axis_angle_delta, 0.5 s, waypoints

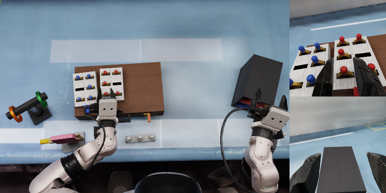R 302 -314 215, 93 -37 -9, -37 -93 1, 60. L 339 153 116, 94 10 -32, 6 -99 -13, 26. Camera 98 33 940, 27 0 -96, 0 -100 0

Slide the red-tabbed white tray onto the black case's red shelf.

right gripper: 6.0
left position: -5.8 -1.1 1.0; rotation: -0.98 -0.15 0.12 4.2; gripper: 3.3
